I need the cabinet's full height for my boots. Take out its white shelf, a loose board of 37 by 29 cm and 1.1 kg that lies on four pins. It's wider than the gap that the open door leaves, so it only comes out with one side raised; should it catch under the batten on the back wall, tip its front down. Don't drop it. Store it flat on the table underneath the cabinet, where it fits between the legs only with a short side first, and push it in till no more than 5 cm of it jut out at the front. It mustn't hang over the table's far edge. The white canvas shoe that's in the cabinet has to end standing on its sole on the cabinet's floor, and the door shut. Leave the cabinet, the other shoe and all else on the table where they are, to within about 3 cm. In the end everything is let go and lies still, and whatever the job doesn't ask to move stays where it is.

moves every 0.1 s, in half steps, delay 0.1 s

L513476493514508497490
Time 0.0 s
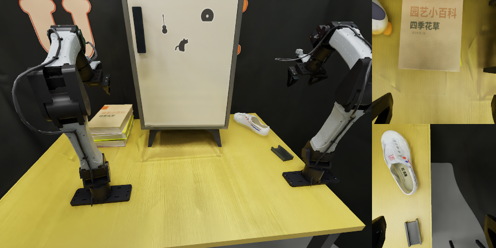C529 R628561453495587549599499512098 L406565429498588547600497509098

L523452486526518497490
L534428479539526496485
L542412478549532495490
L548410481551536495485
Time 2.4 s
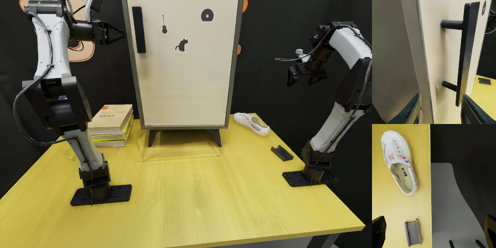C529 R628561453495587549599499512098 L451508420586509550550502414040

L533492493493514493500
L524496500492510497500
L524498500494508497500
L526494501500510500500
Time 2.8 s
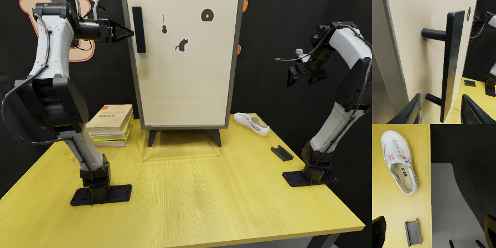C529 R628561453495587549599499512098 L456508421590509543543497410040

L522490496500508500500
L520494498500506500500
L520490500502506500500
L520488498502506500500
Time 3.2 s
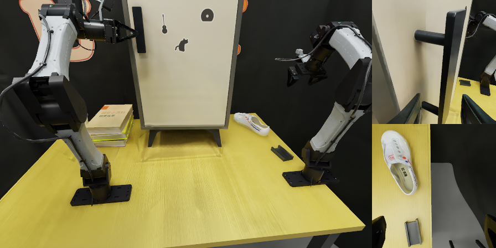C529 R628561453495587549599499512098 L459507421592509539539497408040

L516492498
L510490499
L507490495
L505490494
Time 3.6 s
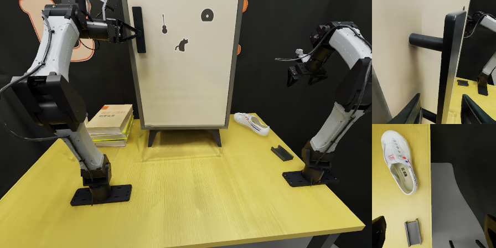C529 R628561453495587549599499512098 L461508421592510537538495408040

L503490494
L503490494
L503490492
L503490492
L503490494
L503490494
L503492494
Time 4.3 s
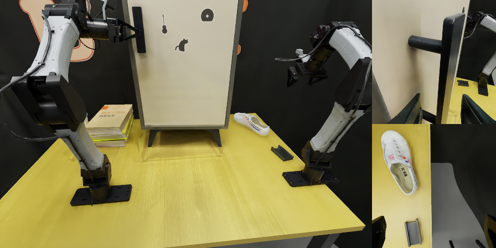C529 R628561453495587549599499512098 L461507421592509537538496407040

L500496498
hold
hold
hold
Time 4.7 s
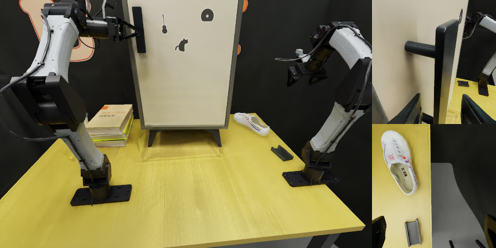C529 R628561453495587549599499512098 L462506421592509537538497407040

hold
L507502471500492502483
L514502443500484502483
L516502423498476502492
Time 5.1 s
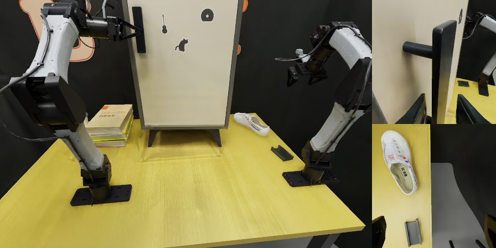C529 R628561453495587549599499512098 L462506418591510540541498409024

L519502411498476502494
L522504416496478500494
L513512449492480499500
L509518467488478499500
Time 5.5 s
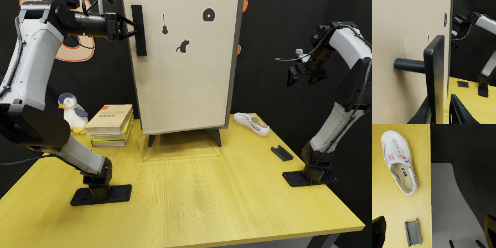C529 R628561453495587549599499512098 L468503398589507544544504410018

L513524473488478499500
L517528474488476501500
L512522477490470501500
L509520489492466501500
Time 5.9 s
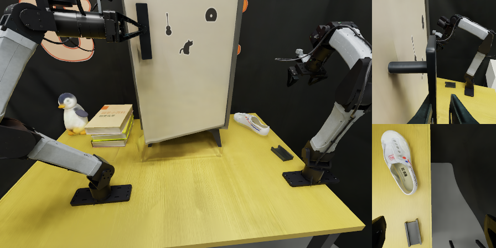C529 R628561453495587549599499512098 L475503384593507535535501406018

L508520501494460503500
L516520504498452504500
L528520501500446504500
L542520500502438504500
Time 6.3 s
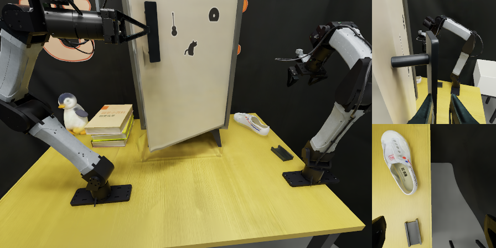C529 R628561453495587549599499512098 L479504374593508535536497407018

L549518491504438504500
L536514498504448502500
L535504491504454496500
L536496483503456492500
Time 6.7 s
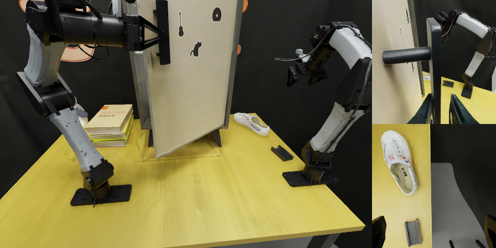C529 R628561453495587549599499512098 L491507368583510554554502416018

L536494477503460490500
L543494476503464490500
L555498469503470494500
L555498469502474496500
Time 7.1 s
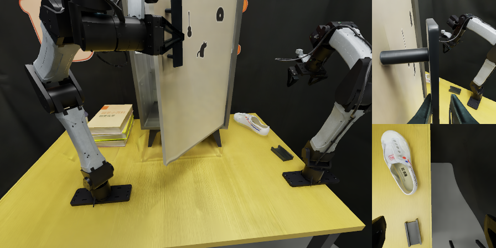C529 R628561453495587549599499512098 L500506362574506567567502426018

L550502459500484496500
L543504450501494494500
L506506438499510494500
L474510433502522500500
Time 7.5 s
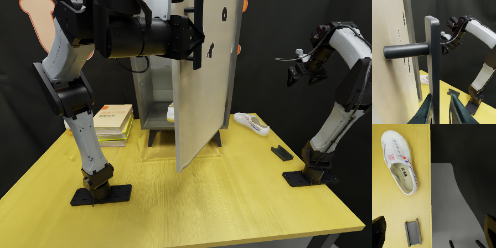C529 R628561453495587549599499512098 L508507353573505568569499427018

L466512454504518502500
L454512479500522502500
L444514493500528504500
L437516508497538506493
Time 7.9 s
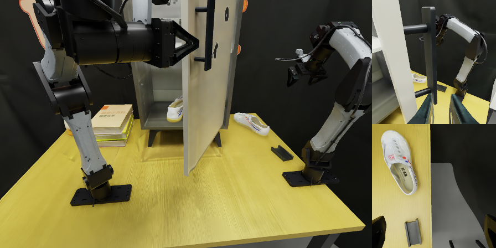C529 R628561453495587549599499512098 L502508345582506556556500417018

L437518524497542510493
L441524528501546514494
L446528523504550517500
L464538521506548517500
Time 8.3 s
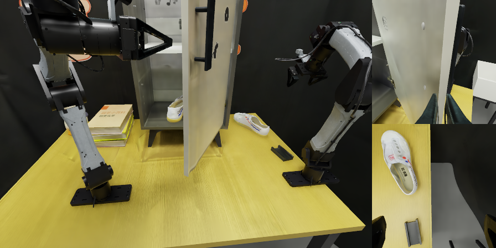C529 R628561453495587549599499512098 L490508352592510537537495407008

L480542522508544517500
L517548528511528515500
L545546529511518513500
L566554523513514515500
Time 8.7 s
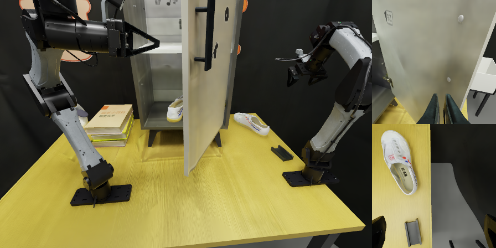C529 R628561453495587549599499512098 L488510363595511529530492405008

L583556494513522515500
L591550473511528513500
L586548464511528513500
L586550458509526515500
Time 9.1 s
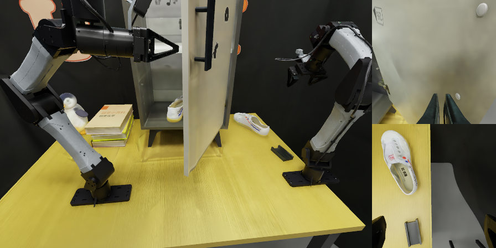C529 R628561453495587549599499512098 L500515364597513523523495403008

L583544458507524513500
L581540458505522511500
L586542462507520513500
L588538466505518513500
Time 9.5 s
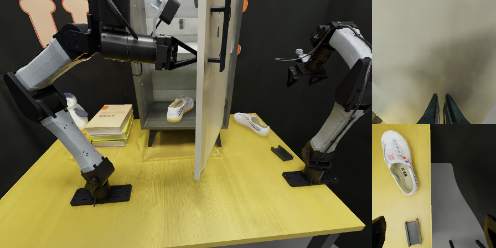C529 R628561453495587549599499512098 L514519357598517513514497401008

L573530475505514509500
L566510482504510504500
L567500491504506504500
L579500494503502506500
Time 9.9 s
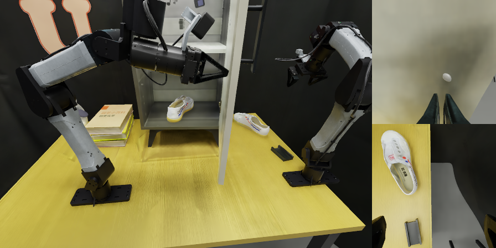C529 R628561453495587549599499512098 L527524353597522507508498400008

L585512494503502510500
L571516497503500510500
L554514501503500508500
L508506519501492506500
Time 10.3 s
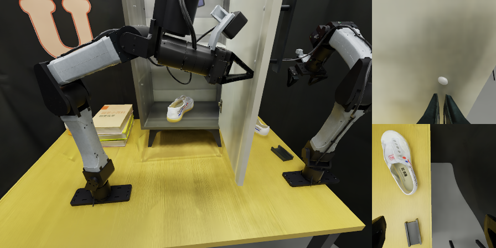C529 R628561453495587549599499512098 L540526351596527507507499400008

L470500535502486502500
L443496553500478502519
L421494567500470500519
L414498574500466502510
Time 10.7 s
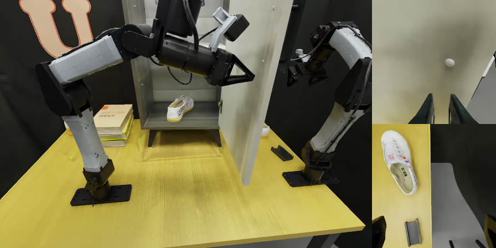C529 R628561453495587549599499512098 L535525355595528512512499401026

L438506560500472504500
L442516561499472506516
L440524562499470508516
L427524569501466508508
